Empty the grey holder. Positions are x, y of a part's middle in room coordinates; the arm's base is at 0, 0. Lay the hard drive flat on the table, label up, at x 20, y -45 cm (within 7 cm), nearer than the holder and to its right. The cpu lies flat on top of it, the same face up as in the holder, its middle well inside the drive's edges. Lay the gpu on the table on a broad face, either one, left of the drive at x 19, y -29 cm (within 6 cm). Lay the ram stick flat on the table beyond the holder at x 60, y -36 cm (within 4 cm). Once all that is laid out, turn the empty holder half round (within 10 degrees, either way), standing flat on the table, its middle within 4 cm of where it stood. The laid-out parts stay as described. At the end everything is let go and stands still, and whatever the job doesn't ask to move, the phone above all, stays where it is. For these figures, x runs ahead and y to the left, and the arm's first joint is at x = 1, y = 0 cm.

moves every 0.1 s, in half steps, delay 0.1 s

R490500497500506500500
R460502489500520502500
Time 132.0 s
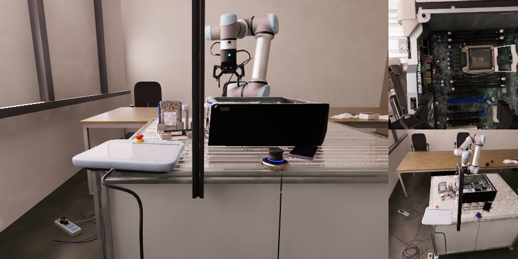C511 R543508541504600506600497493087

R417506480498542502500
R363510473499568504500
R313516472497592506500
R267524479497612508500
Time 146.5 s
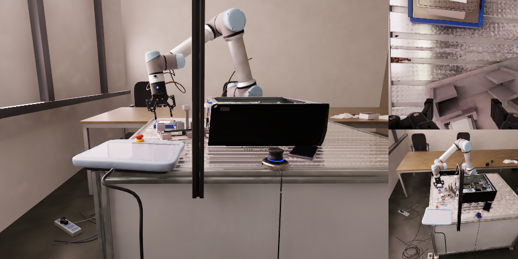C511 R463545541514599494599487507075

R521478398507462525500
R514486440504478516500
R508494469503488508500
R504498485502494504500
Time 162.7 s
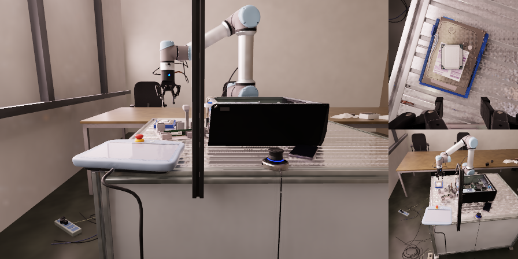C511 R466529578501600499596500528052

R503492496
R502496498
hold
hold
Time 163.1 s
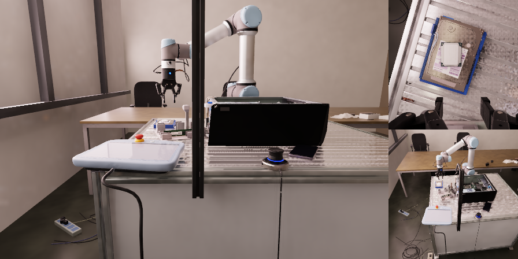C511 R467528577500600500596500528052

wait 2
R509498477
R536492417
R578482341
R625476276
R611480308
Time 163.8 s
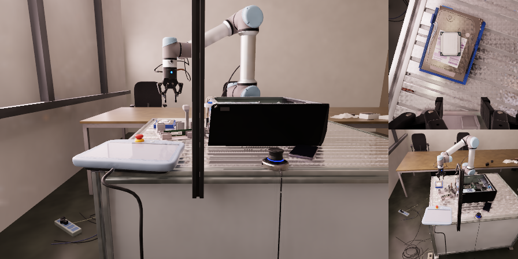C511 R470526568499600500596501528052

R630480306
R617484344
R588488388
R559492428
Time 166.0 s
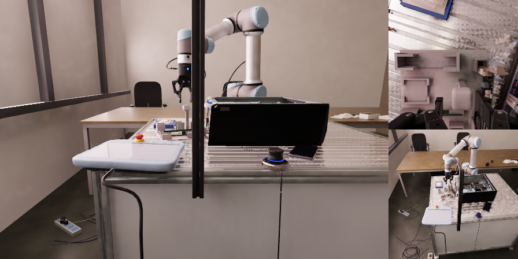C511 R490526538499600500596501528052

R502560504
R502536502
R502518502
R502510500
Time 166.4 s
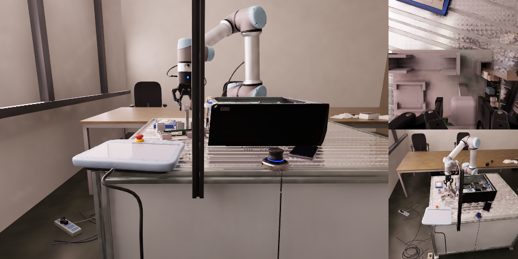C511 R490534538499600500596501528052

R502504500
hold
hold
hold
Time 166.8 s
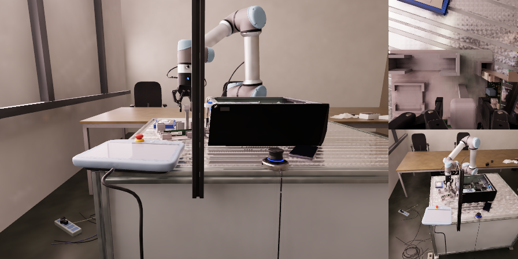C511 R490535539500600500596500528052

hold
hold
hold
hold
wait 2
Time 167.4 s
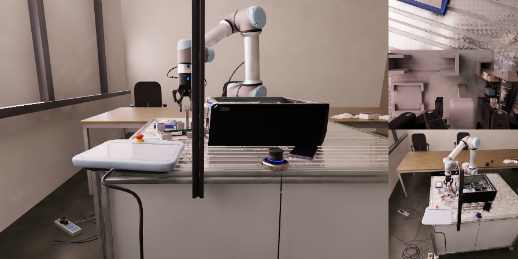C511 R490535538500600500596500528052

hold
hold
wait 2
R500500500500500500460
R500500500500500500460
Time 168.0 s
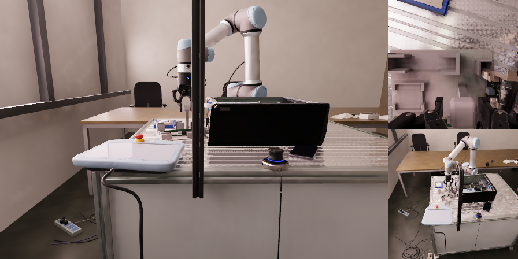C511 R490535538500600500596500528052

R500500500500500500460
hold
R500498500500500498460
R500498500500500498469
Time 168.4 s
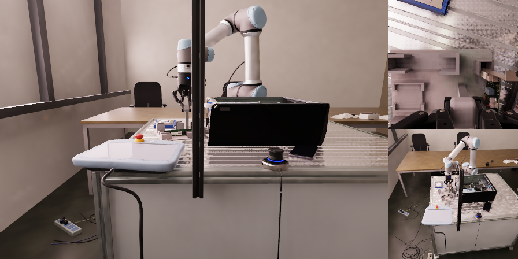C511 R490535538500600500596501528031

R500494500500500498469
R500492500500500500469
R500492500
R500494500
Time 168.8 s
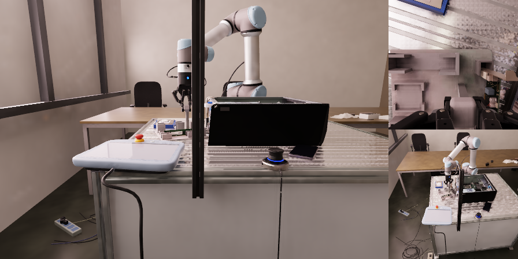C511 R490534538500600500596500528031

R500496500
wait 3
R490500501
R470504500
R460508501
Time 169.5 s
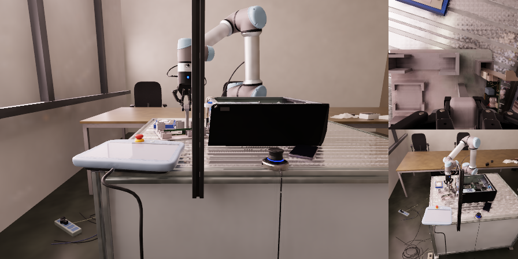C511 R490533538500600500596500528031

R462508501
R472508502
R484506500
R490504501
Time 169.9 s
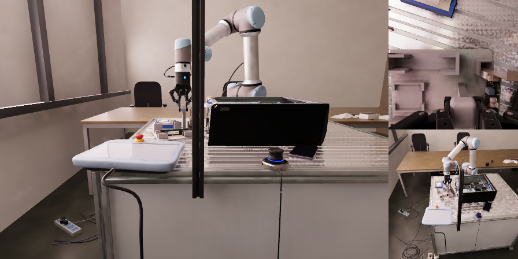C511 R486534538500600500596500528031

R494504501
hold
hold
hold
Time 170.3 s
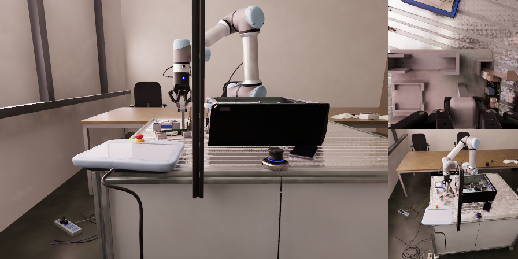C511 R485534538500600500596500528031

hold
hold
hold
R502498500500500500521
R502498500500500500521
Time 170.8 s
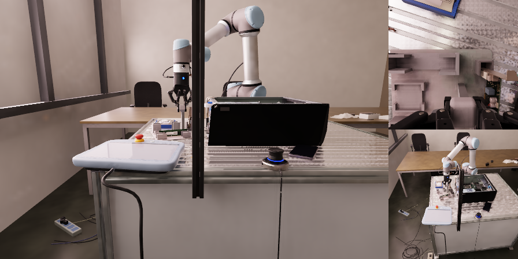C511 R485535538500600500596500528031

R502492500500500500521
R502486500500500500521
R502462500500500500521
R502438500500500500506
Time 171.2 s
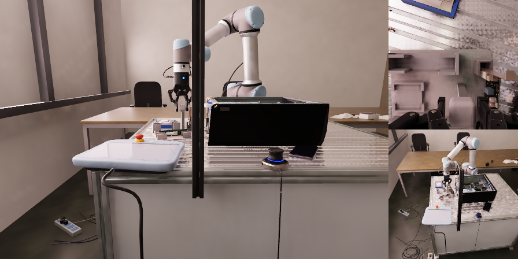C511 R485534539500600500596500528049

R511424491500506498500
R522416483500512498500
R520434483500512498500
R516454486500510500500
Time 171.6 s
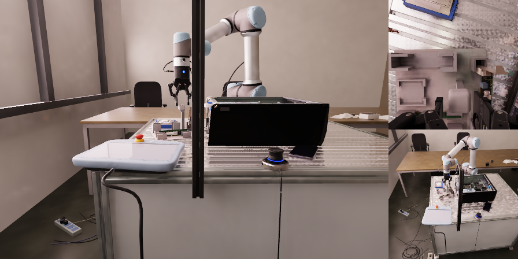C511 R486526538500600500597500526052

R509474491
R505486495
R502494498
R500496500
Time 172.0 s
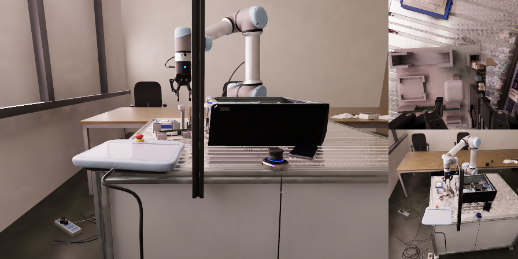C511 R488522536501600500597499522052

hold
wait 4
R525506477
R575514438
R600518419
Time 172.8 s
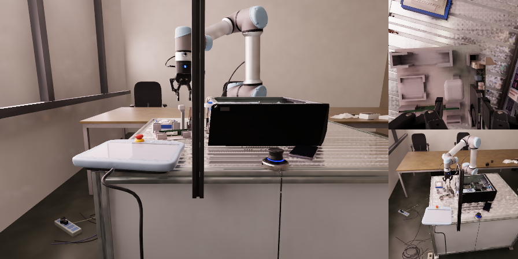C511 R489522536500600500597500522052

R590518428
R566514449
R539510473
R521508487
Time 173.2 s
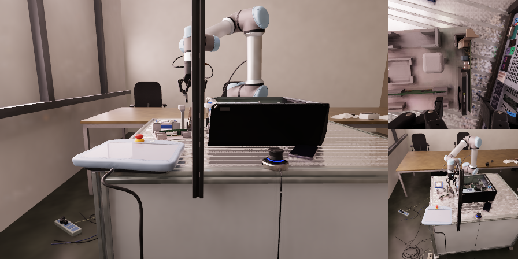C511 R499523527500600500597500522052

R507506495
hold
R495502505
R493500505
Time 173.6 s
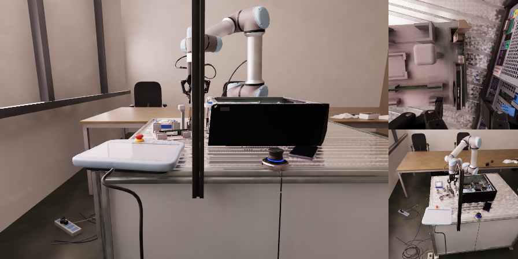C511 R502524525500600500597500522052

R493498505
R493498505
R494498503
hold
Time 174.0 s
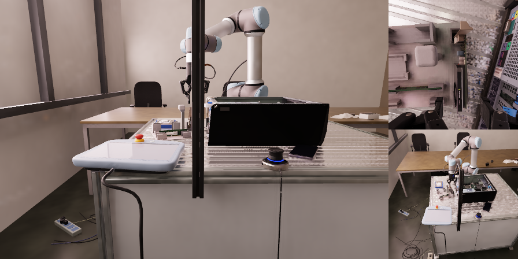C511 R501524526500600500597500522052

hold
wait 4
R500530498
R498598496
R500664500
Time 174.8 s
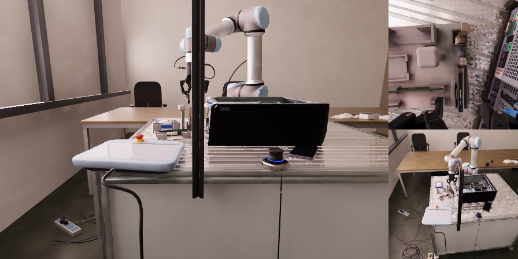C511 R500525526500600500597500522052

R503682506
R505648505
R507600507
R505556505
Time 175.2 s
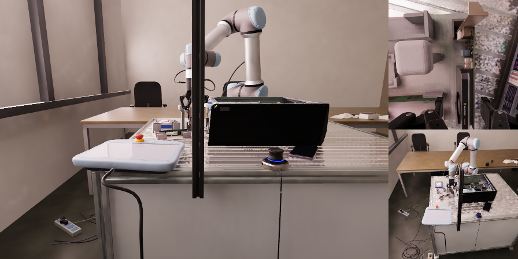C511 R500543526500600500597500522052

R504530503
R502516504
R502510502
R502506502
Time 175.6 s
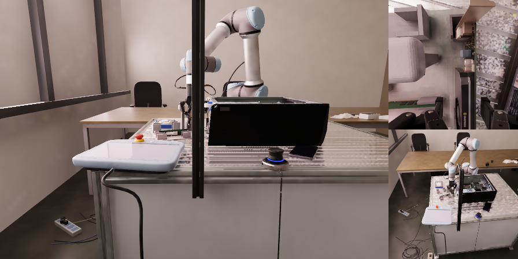C511 R500548526500600500597500522052

hold
hold
hold
hold
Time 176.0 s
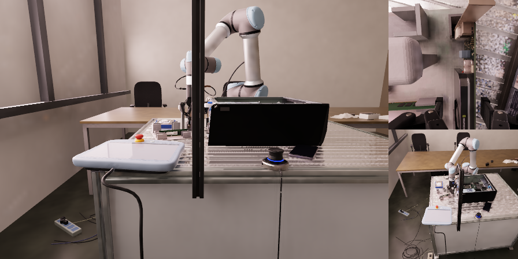C511 R501548526500600500597500522052

hold
R498498500500498500460
R498498500500498500460
R498498500500498500460
hold
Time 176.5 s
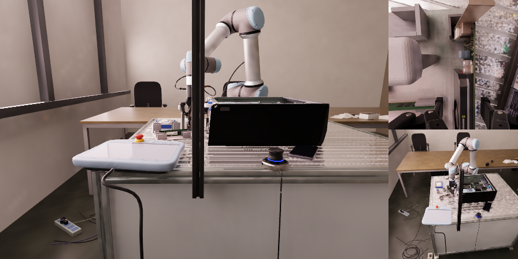C511 R501548527500600500597500523047

R498498498500500502460
R498498500500500502472
R500488500500500502481
R500480500500500500481
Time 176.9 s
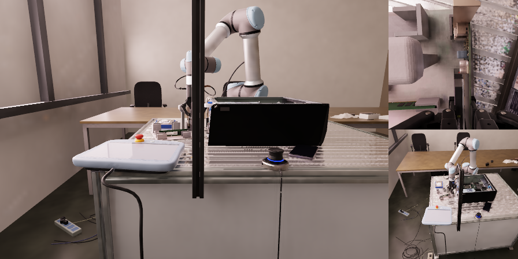C511 R501548527500600500597500523019

R500458498500500500481
R502442500
R500414500
R500392502
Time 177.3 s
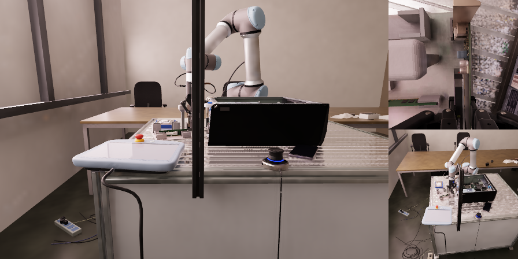C511 R501544526500600500597500523019

R500376516498510486490
R502366530498520472490
R502366548497530460490
R502370562496536452490
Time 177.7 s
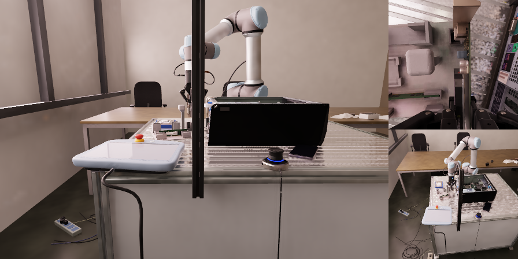C511 R500530528505600500598496520019

R501376572495538448490
R500382579497540446490
R500388583497540444490
R501394585497540444490
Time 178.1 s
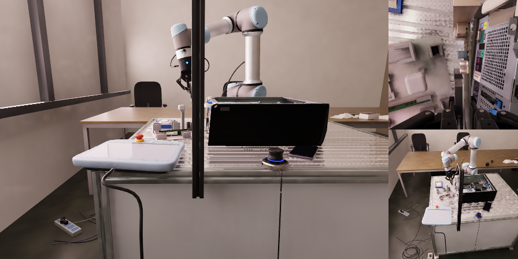C511 R500515536525597496597475505019

R500420564496530456490
R502446544496522470490
R501470524498512482490
R502484512499506492490
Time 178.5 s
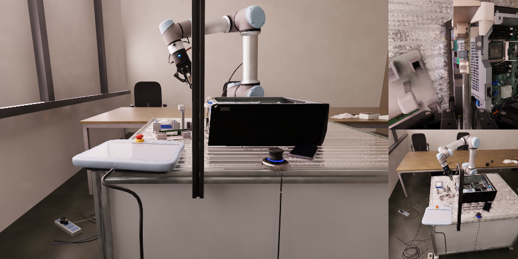C511 R500505544542590491590458493019

R501494504
hold
hold
hold
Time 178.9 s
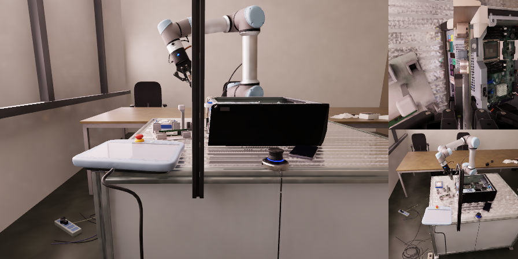C511 R500504545544589490589455492019

hold
R488526518501504496490
R462592567502510486490
R443676636504520471490
R450664629503518473490
R461716680501526464490
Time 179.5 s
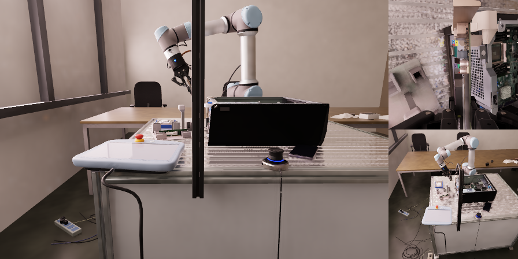C511 R496512552548587489586451488019

R480664642500520472490
R504692671497526464490
R530690674493528461490
R534650639494522469490
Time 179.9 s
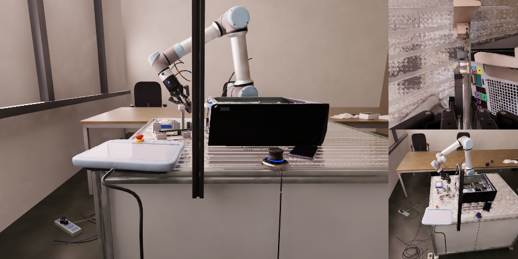C511 R492535571558580484577440480019

R541622614492518473490
R533576570494512483490
R524546543496506488490
R513526523497504494490
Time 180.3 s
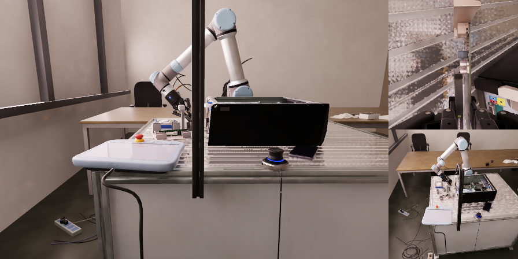C511 R496550586565572476568431475019

R507514511
R505508505
R504504503
R502502502
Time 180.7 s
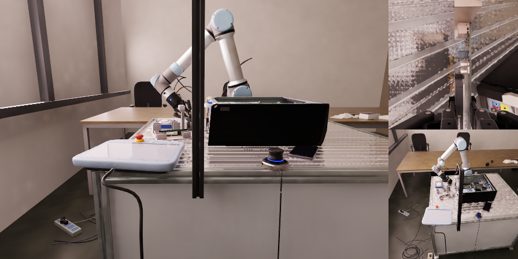C511 R497553588566571475566429475019

hold
hold
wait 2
R498504500502500500520
R496510501502500500520
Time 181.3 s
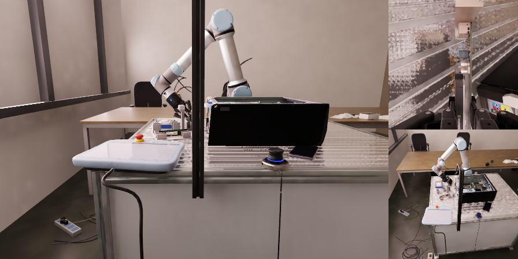C511 R498553588566571475566429475019

R492514503502500500520
R486518504500500500520
R483518506500500500519
R479516507
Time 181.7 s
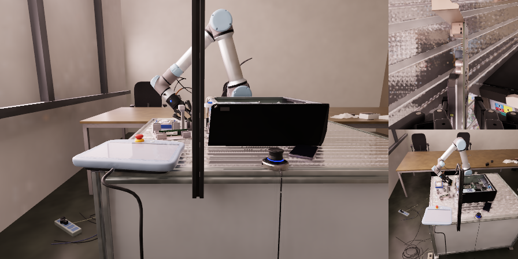C511 R497554588566571475566429475038

R475510509
R473504510
R471496510
R471488510
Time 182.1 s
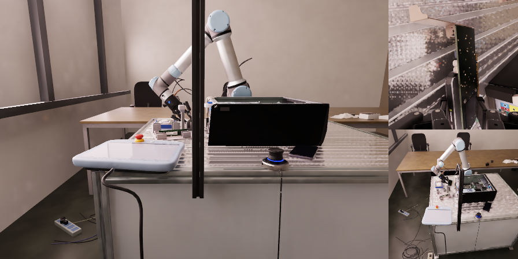C511 R494556589566571475566429475039

R477474507
R482462504
R481444496495484507500
R478426489491470511500
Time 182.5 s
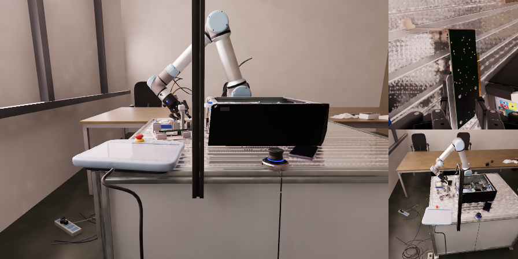C511 R492554590567570475566429475039

R471418481486456516500
R466412474482446518500
R462414471480442521500
R457416467480438521500
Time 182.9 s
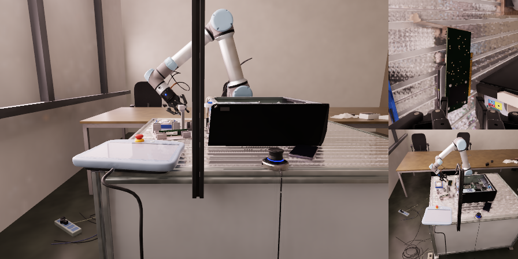C511 R489545588566573482572432489039

R455420465481438523500
R453422464481438523500
R453426462481438523500
R453430462481436523500
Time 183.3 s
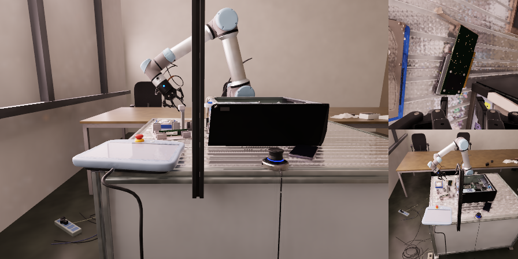C511 R484535584563578492578439514039

R464446470484452516500
R475464479489466511500
R484478488495480507500
R491488493497490504500
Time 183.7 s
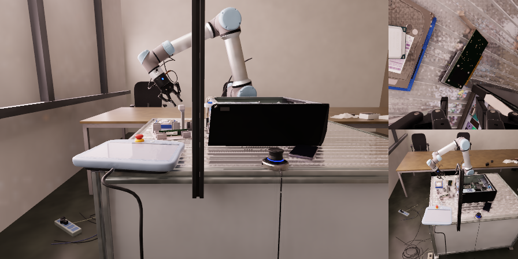C511 R479529581558582500577446535039

R496492497
R498494498
R498496498
hold
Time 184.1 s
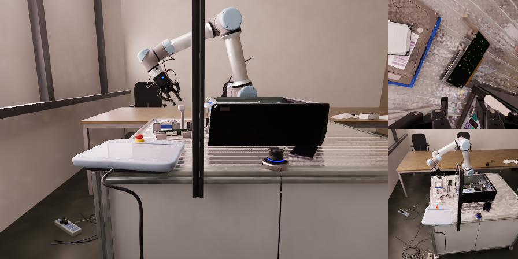C511 R478528580557582501576447538039

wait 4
R499504494500498500500
R493510481495486505500
R486520457487468512500
R477532430480448521500
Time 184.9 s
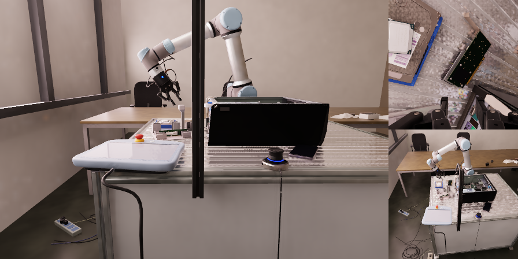C511 R478528579556583501576449539039

R471542399472426530500
R467548369466408537500
R470552343463392541500
R475550320461380543500
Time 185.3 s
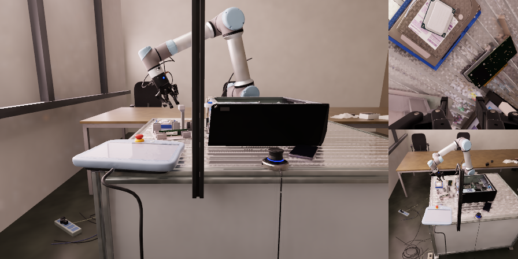C511 R474532569545589505567462564039

R485546302461372543500
R498540293461370543500
R510532291465372543500
R521524300469380540500
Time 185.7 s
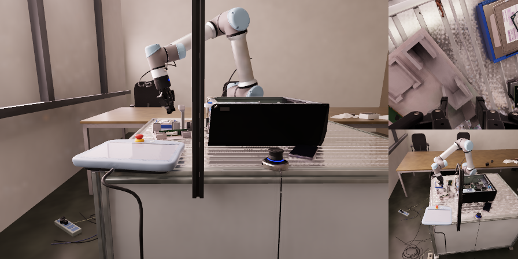C511 R472537546524597508531485594039

R527516319474392536500
R531512349480410531500
R528508388485434522500
R519504427492456515500
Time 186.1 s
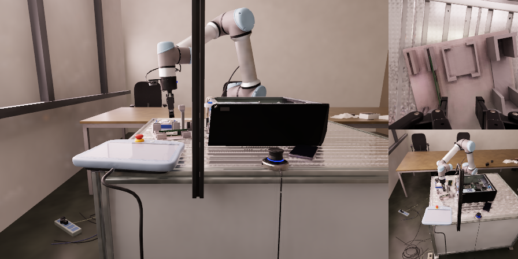C511 R474539524505600502487498599039

R513504458495474509500
R507504479499486504500
R505504491500494502500
R504504498
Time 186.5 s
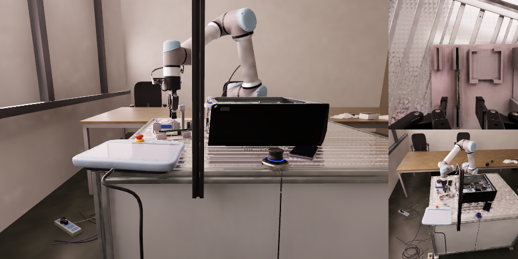C511 R476539517500600500473500596039

R502504500
R500504500
R500504500
hold
hold
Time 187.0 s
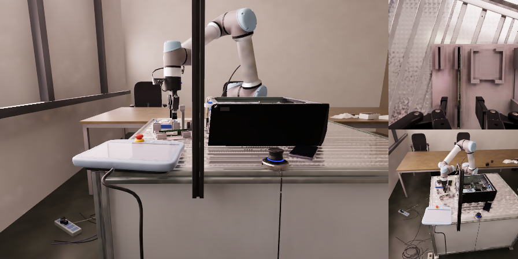C511 R476540517500600500472500596039

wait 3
R498534500
R500598500
R500630500
R502616502
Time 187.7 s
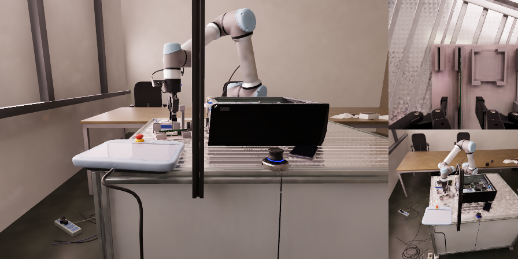C511 R476544516500600500472500596039

R504584501
R504548501
R504524501
R502510502
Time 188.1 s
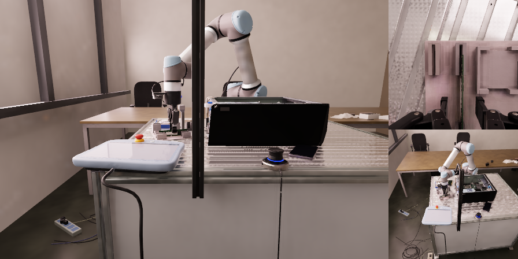C511 R476556517500600500472500596039

hold
R500494500
R500492500
R500490500
